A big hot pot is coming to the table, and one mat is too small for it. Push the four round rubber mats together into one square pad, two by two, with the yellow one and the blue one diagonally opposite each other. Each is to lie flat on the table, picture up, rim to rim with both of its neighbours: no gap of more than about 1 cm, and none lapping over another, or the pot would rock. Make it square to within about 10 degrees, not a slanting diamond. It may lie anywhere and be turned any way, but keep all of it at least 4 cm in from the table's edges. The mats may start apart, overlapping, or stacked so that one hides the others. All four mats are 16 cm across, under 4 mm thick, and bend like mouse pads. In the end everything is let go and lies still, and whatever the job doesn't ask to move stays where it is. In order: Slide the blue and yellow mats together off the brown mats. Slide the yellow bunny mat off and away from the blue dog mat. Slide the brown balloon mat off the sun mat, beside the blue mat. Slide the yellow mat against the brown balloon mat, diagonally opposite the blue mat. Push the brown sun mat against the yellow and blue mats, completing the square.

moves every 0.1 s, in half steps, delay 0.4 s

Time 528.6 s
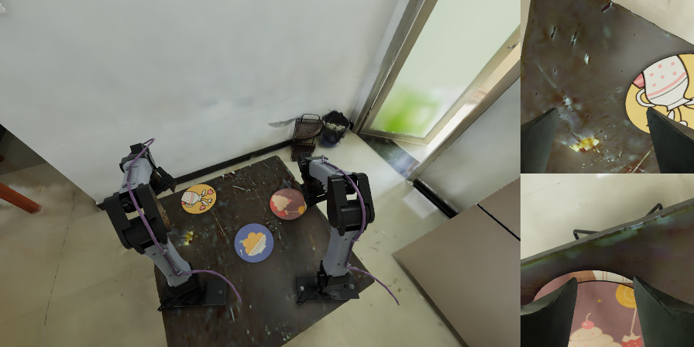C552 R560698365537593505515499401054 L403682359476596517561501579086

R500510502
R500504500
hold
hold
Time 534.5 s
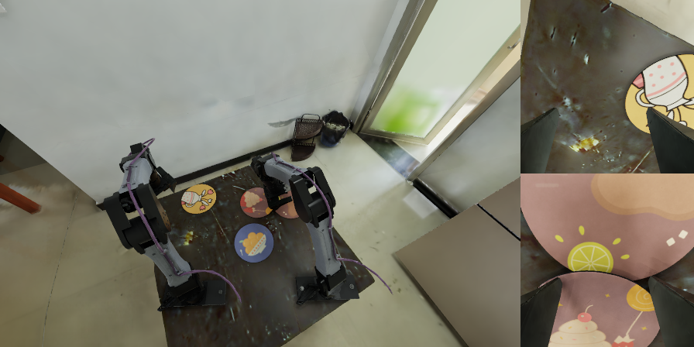C552 R521701366538593505519498402085 L403681359476596518561501579086

R504500521
R503498515
R502498509
R501498506
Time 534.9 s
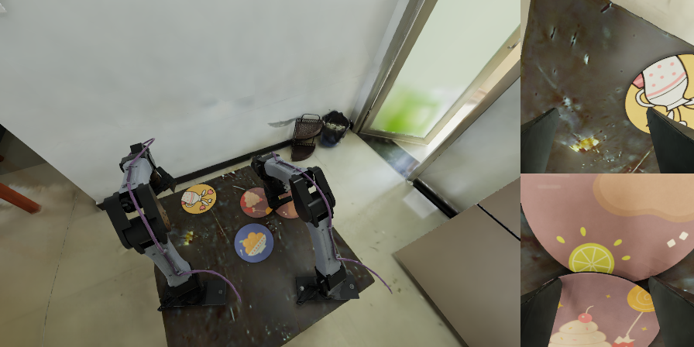C552 R522701367538593505520497402085 L403681359476596518561501579086

R501498506
R499498504
hold
R494496501
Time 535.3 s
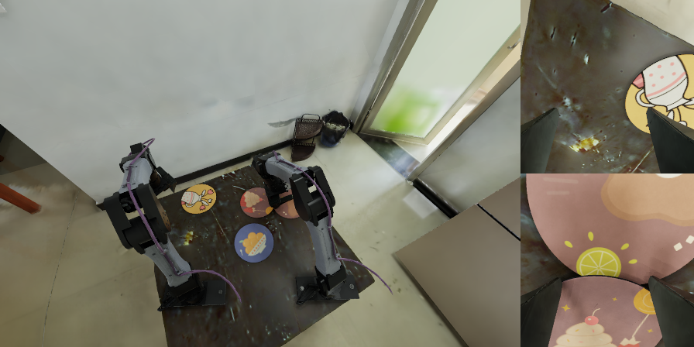C552 R522701368537593505519498402085 L403681359476596518561501579086

R494498499
R494498499
R494498499
R494498499
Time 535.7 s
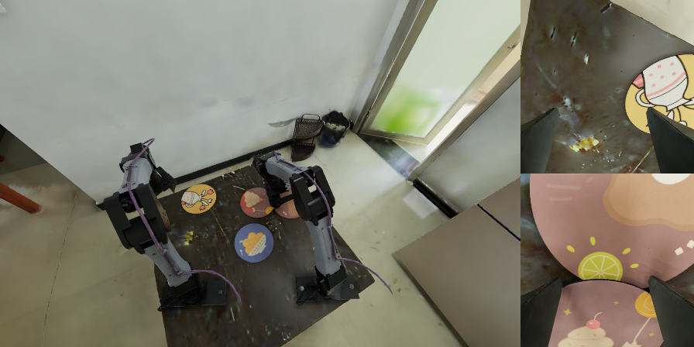C552 R523702369539592505519498402085 L403681359476596518561501579086

R494498499
R497498507
R497498516
R497502514
R501510504494500499500
R505512497492500499500
R505510497
R497510493494504501500
R490510490490506500500
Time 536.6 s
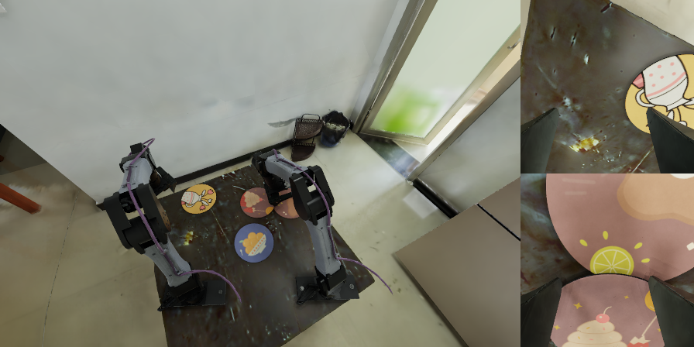C552 R522701372538592507519500402085 L403681359476596518561501579086

R479512494496504501500
R467512500504500503500
R464510497504498503500
R461512491502496502500
